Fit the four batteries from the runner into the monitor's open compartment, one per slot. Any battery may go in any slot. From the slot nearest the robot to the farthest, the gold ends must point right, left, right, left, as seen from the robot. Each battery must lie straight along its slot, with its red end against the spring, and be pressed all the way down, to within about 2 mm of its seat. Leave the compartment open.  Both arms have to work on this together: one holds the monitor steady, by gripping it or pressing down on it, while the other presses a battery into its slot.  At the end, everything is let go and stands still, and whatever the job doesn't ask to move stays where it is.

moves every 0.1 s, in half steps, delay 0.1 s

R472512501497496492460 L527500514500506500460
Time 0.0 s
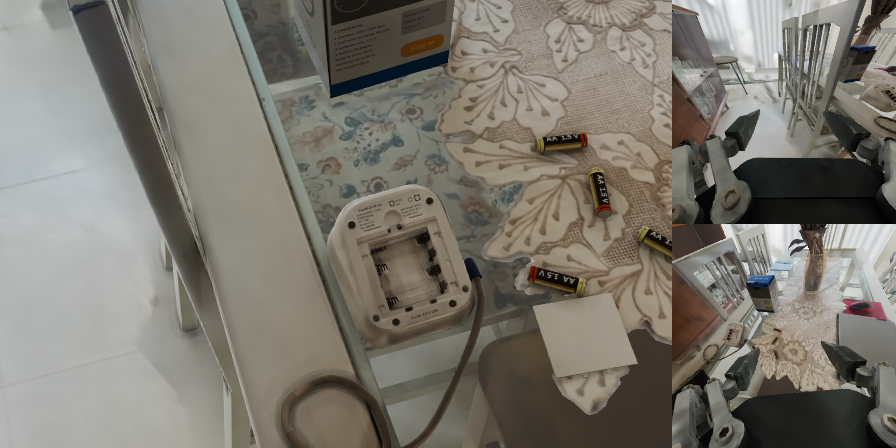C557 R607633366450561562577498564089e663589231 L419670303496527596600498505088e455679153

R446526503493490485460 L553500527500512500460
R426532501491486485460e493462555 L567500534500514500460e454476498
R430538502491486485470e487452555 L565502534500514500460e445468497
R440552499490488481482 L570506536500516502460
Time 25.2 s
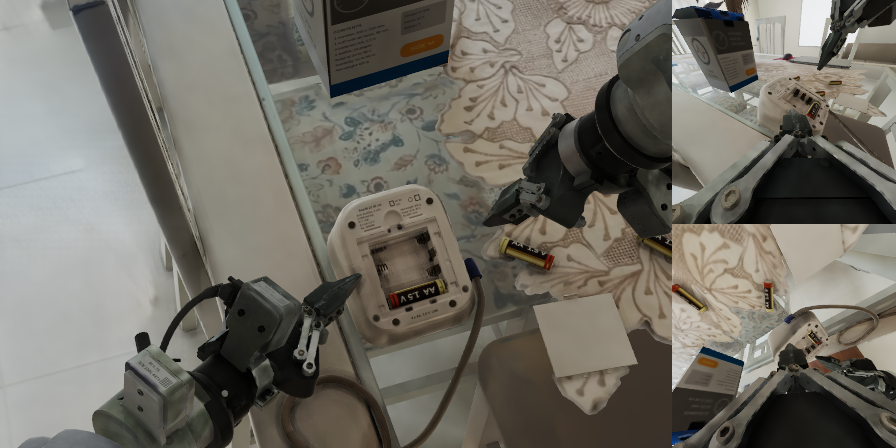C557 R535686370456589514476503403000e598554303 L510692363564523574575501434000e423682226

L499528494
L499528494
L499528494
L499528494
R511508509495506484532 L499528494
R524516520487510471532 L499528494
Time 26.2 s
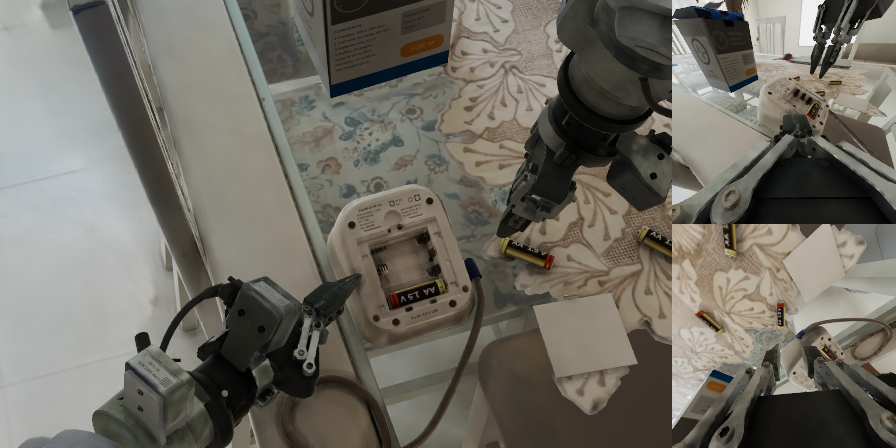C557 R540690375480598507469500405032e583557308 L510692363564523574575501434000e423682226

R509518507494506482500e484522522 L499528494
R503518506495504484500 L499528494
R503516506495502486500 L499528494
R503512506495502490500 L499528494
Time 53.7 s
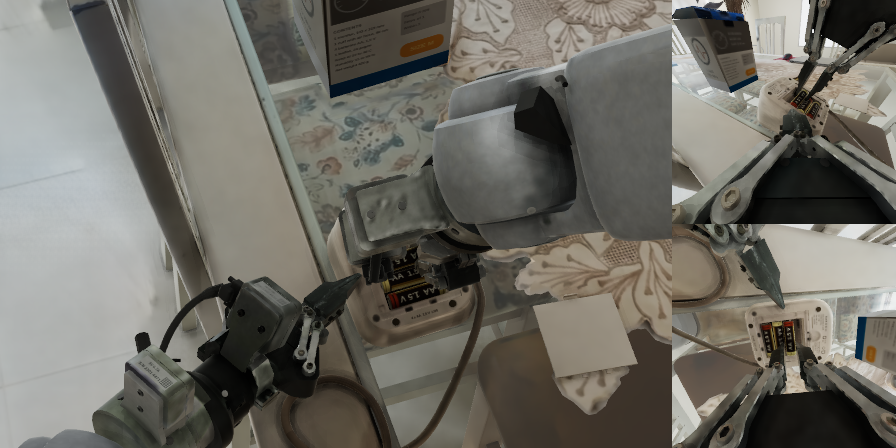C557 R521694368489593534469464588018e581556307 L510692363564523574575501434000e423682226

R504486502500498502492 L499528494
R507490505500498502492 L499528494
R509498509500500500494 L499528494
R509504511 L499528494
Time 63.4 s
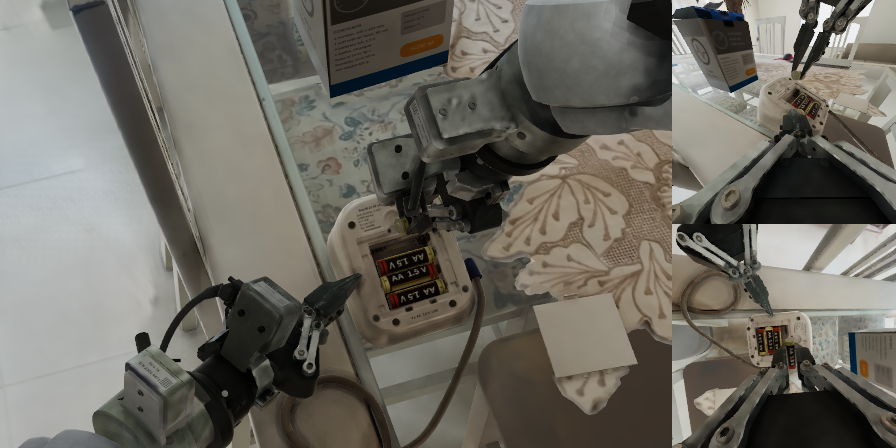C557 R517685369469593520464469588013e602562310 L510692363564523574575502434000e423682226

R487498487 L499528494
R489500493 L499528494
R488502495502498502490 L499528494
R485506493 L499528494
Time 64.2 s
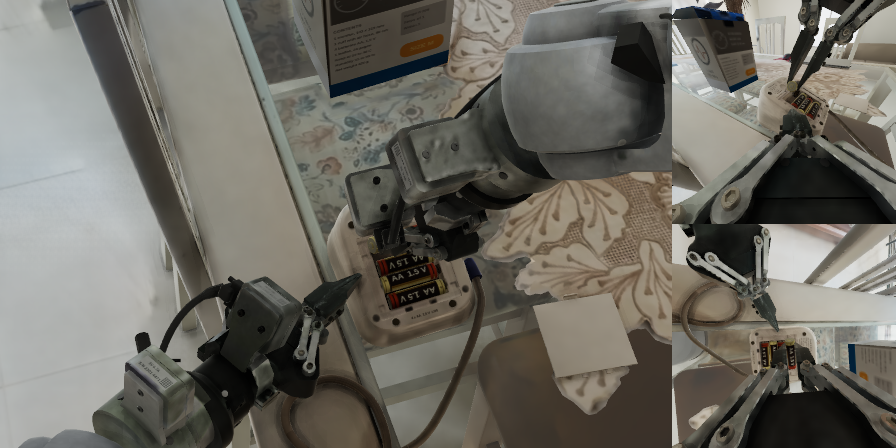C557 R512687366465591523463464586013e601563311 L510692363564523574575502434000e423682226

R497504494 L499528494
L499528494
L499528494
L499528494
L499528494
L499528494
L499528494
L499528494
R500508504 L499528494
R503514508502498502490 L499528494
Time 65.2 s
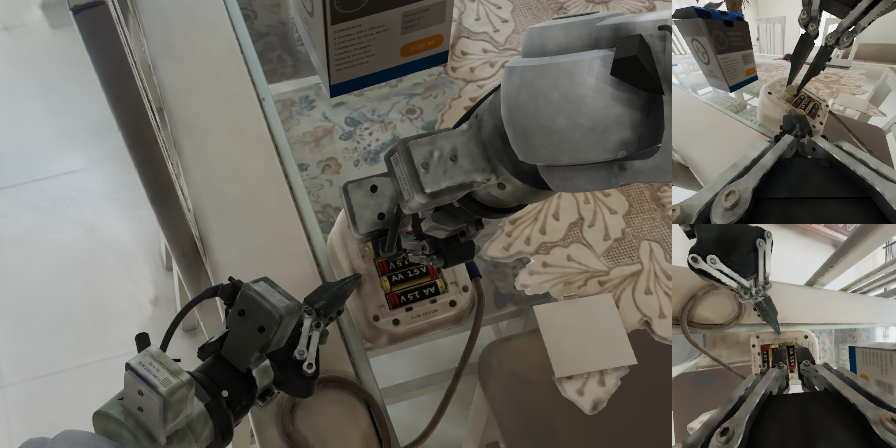C557 R511688366464591523463464586013e602564311 L510692363564523574575502434000e423682226

R505520510 L499528494
R507520509 L499528494
R509516509 L499528494
R513510509 L499528494
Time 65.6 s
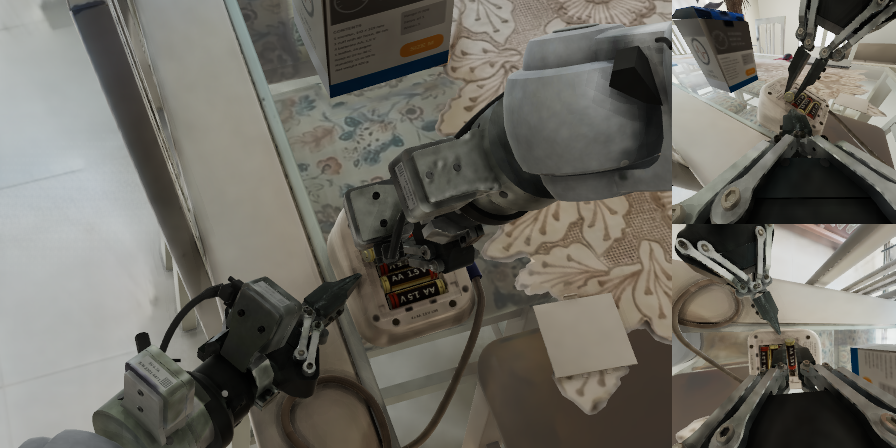C557 R512691367463590523462463585013e602566312 L510692363564523574575502434000e423682226

R515508509 L499528494
R515506509500502498490 L499528494
R511504507501504494490 L499528494
R509504507503504494490 L499528494
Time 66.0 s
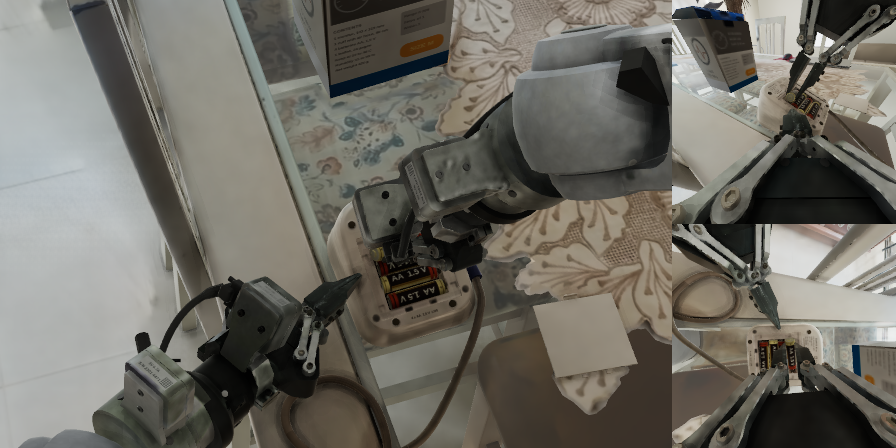C557 R514692368464590524463463585013e601566313 L510692363564523574575502434000e423682226

R505504506503504490490 L499528494
R505506506505506488490 L499528494
R502506504505506488490 L499528494
R502504504505504489490 L499528494
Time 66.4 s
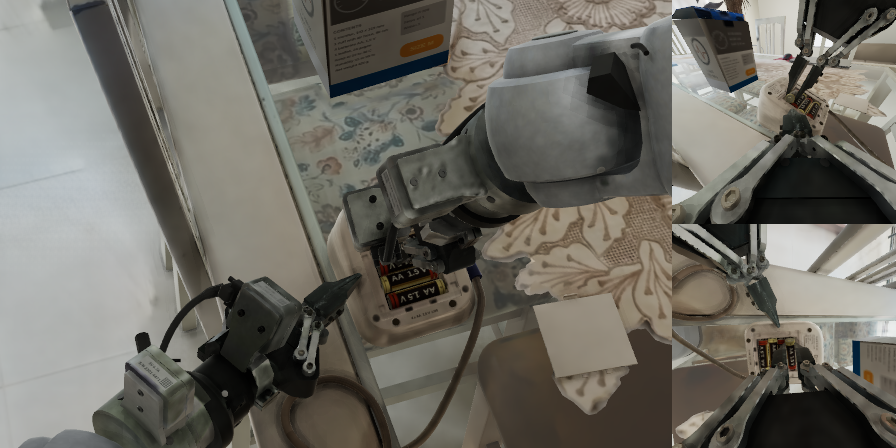C557 R514692368471592527463463585013e597564313 L510692363564523574575502434000e423682226

R502504504503502494490 L499528494
R502502504 L499528494
R502502504 L499528494
R502502504 L499528494
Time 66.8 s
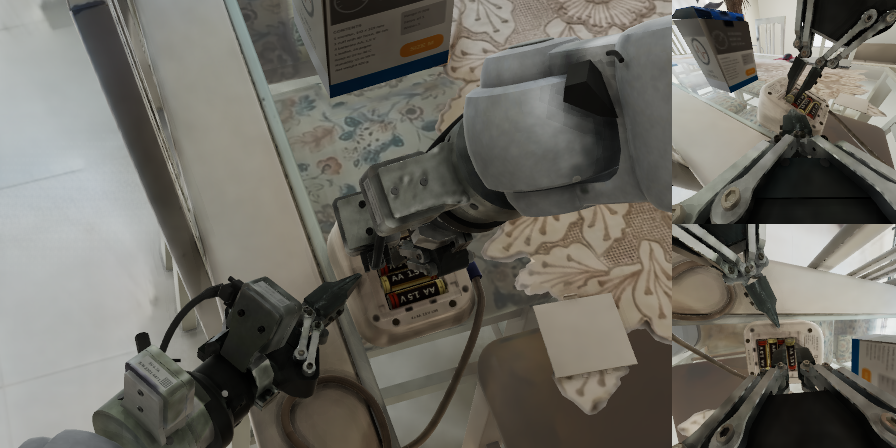C557 R514693369474592528463463585013e595564313 L510692363564523574575502434000e423682226

R502502504 L499528494
L499528494
L499528494
L499528494
R502500502500500500514 L499528494
R502500502500500500505 L499528494
R504496500 L499528494
R504494498 L499528494
R504490498500504500500 L499528494
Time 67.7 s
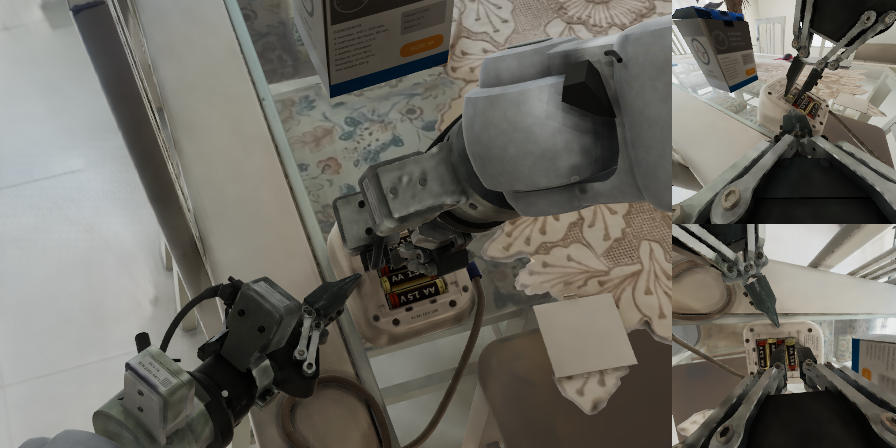C557 R514693369474592528463463585017e595564313 L510692363564523574575502434000e423682226

R500486496498506502500 L499528494
R495488494498506504493 L499528494
R495492494498506504493e495488492 L499528494
R496500496498504502494e488490495 L499528494
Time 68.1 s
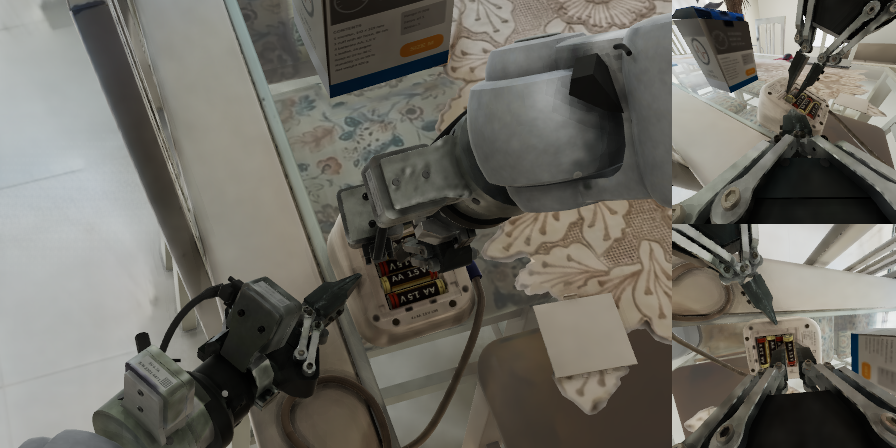C557 R514691368474592529468464588012e595563312 L510692363564523574575502434000e423682226

R496504502 L499528494
R494508505 L499528494
R495510507 L499528494
R494510503 L499528494
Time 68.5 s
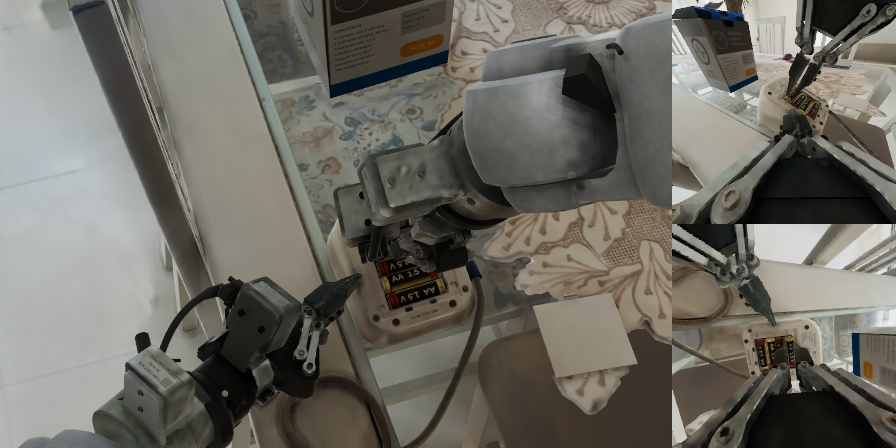C557 R514692370474592529469464588010e594563312 L510692363564523574575502434000e423682226

R496508500 L499528494
R496504500 L499528494
R496504498 L499528494
R496504498 L499528494
R496504498 L499528494
R496504498 L499528494
R496504498 L499528494
R496504498 L499528494
R498504498 L499528494
R499486492 L499506494
R503466486 L499486494
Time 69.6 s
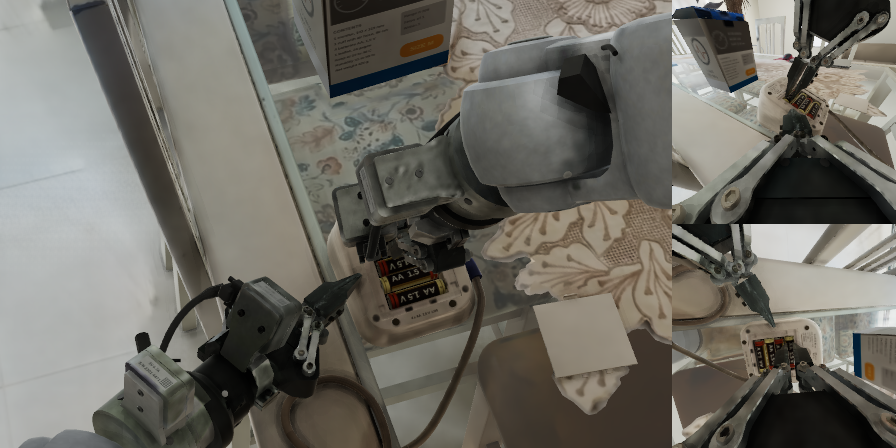C557 R514693370475592529468464588009e594562311 L511692363564524573575501434000e422681226

R512444481500498500540 L491462487496500502540
R520432480500500502540 L484440481500500500540
R529442487502500502540 L478438474502500500534
R532456493502500502525e524468460 L475448470502502500515
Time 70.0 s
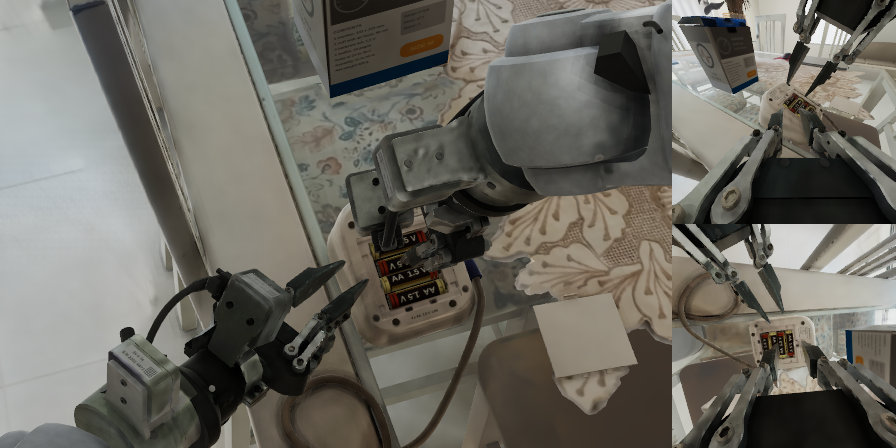C557 R518682367474592529468463588047e598557306 L508684359564525573575500434036e420679225

R520476496500500500513e508478475 L484472479
R508490497500500500506 L495492490
R500498496 L504502496
L504502496
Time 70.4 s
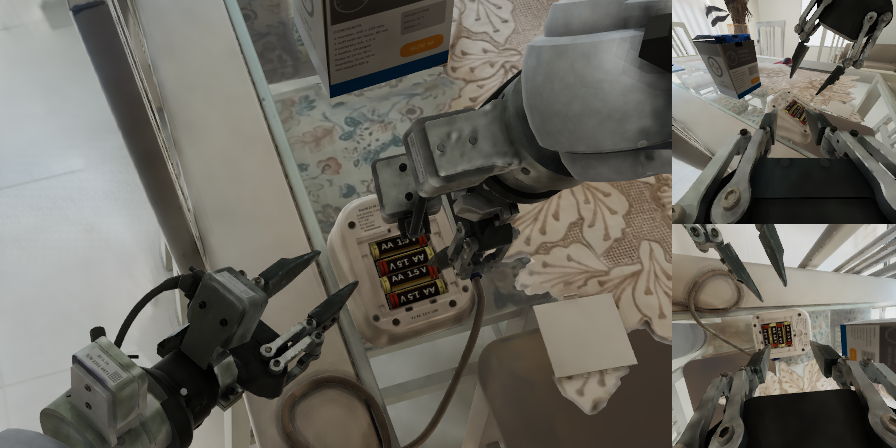C557 R520680366474592530469463588060e601555303 L505680357564525573575501434039e418677223

R500498496 L502502496
R498496498 L502502498
R498498498
hold
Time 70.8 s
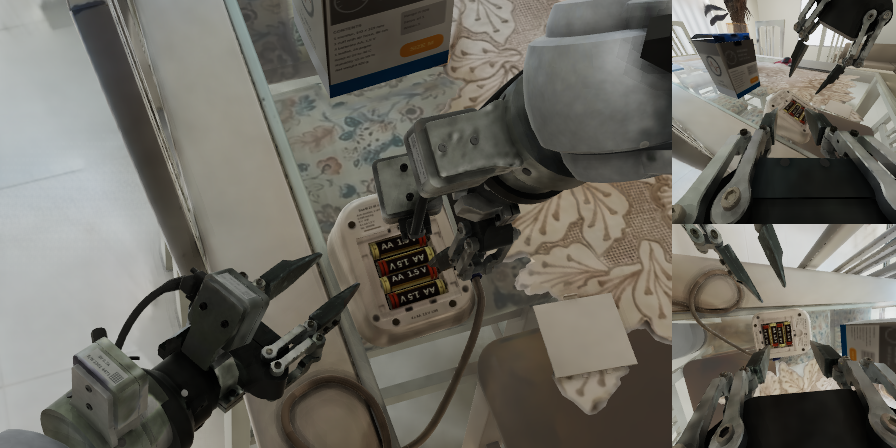C557 R520679366474592529469463588060e601555303 L505680357564525573575501434039e418677223

hold
hold
hold
hold
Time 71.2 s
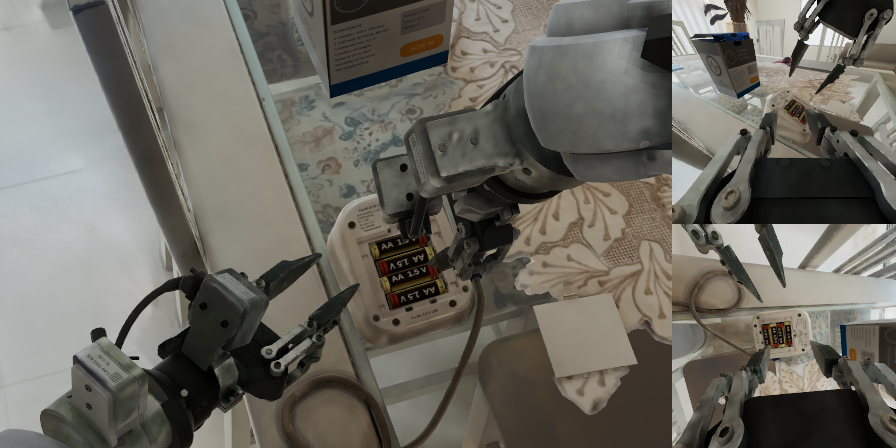C557 R520679366474592529469463588060e601555303 L505680357564525573575500434039e418677223

hold
hold
hold
hold
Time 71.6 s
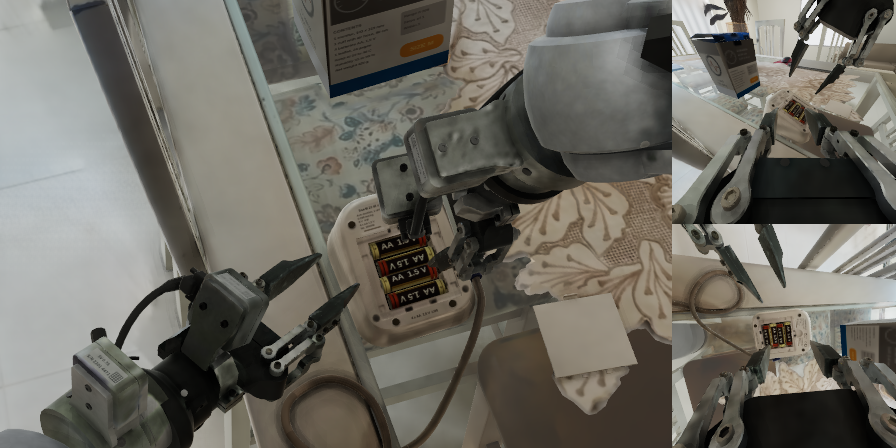C557 R520679366474592529469463588060e601555303 L505680357564525573575500434039e418677223

hold
hold
hold
hold
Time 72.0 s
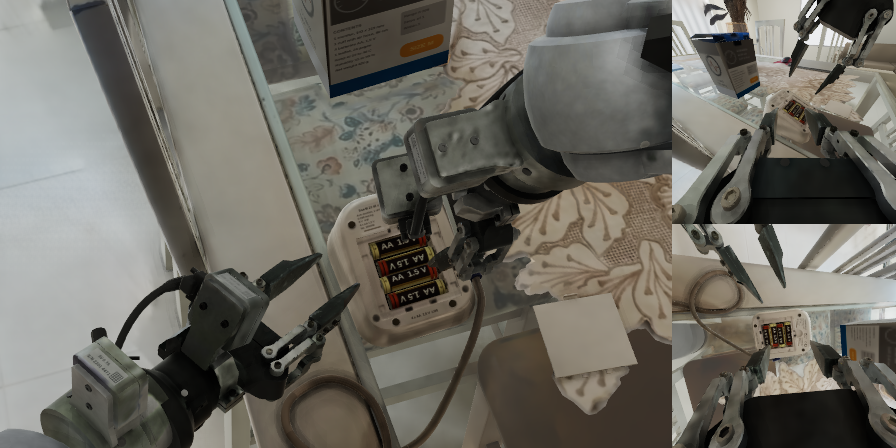C557 R520679366474592529469463588060e601555303 L505680357564525573575500434039e418677223

done
